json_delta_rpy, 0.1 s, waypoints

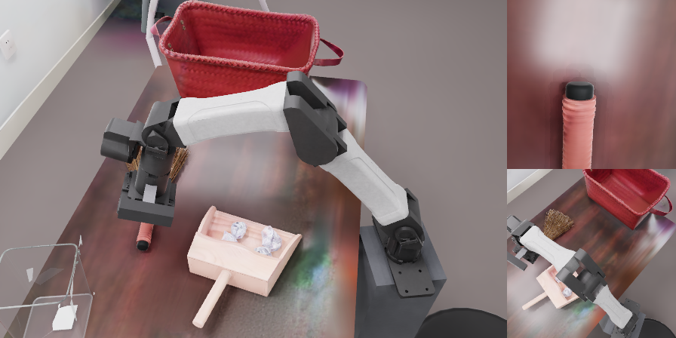R 506 -132 54, 30 11 -95, 95 -10 29, 50. Camera 358 516 837, -8 -68 -73, -99 11 0

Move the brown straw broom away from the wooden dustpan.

{"arm": {"position": {"x": -3.8, "y": 2.3, "z": -22.1}, "rotation": {"roll": 0.7, "pitch": 1.5, "yaw": -1.4}}}
